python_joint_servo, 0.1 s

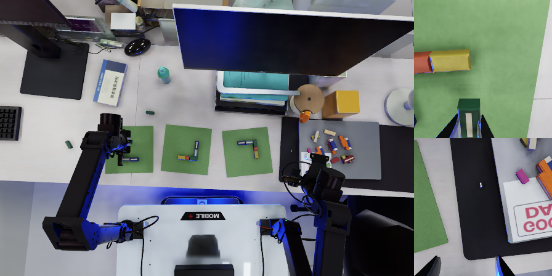R joints -14 55 51 -59 -2 -1, 224 -349 142, 40 -6 -91, -20 -98 -2, 44. L joints -2 100 73 -54 -1 -91, 347 290 48, 8 -1 -100, 100 -3 8, 14. Camera 273 4 958, 9 -3 -100, -1 -100 3
right.servo_j([-0.236, 0.965, 0.892, -1.036, -0.042, -0.014])
right.gripper.move(0.044)
left.servo_j([-0.036, 1.748, 1.271, -0.945, -0.010, -1.585])
left.gripper.move(0.014)

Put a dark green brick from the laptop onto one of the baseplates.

right.servo_j([-0.236, 0.966, 0.889, -1.024, -0.012, -0.025])
left.servo_j([-0.021, 1.813, 1.310, -1.000, -0.023, -1.615])
left.gripper.move(0.000)
